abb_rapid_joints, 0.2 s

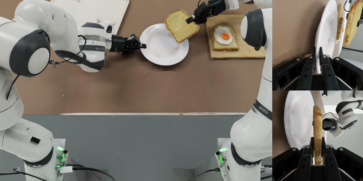R joints 3 41 -12 -92 64 71 129, 540 -212 98, -44 87 -21, -8 20 98, 15. L joints -24 16 -11 -133 -113 136 60, 454 -9 30, 17 -88 -44, 9 -43 90, 9. Camera -211 16 1063, 40 1 -92, 0 -100 -1
T_ROB_R: MoveAbsJ [3.1,40.5,-11.9,-91.7,64.3,71.5,128.5], vmax, fine, tool0;
T_ROB_R: g_MoveTo 14.8;
T_ROB_L: MoveAbsJ [-23.8,16.2,-11.4,-133.1,-112.9,135.8,60.2], vmax, fine, tool0;
T_ROB_L: g_MoveTo 9.4;

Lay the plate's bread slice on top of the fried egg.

T_ROB_R: MoveAbsJ [0.7,36.5,-13.6,-98.4,65.0,72.9,126.0], vmax, fine, tool0;
T_ROB_R: g_MoveTo 14.9;
T_ROB_L: MoveAbsJ [-22.7,14.1,-11.4,-134.6,-112.9,132.5,60.2], vmax, fine, tool0;
T_ROB_L: g_MoveTo 0.1;
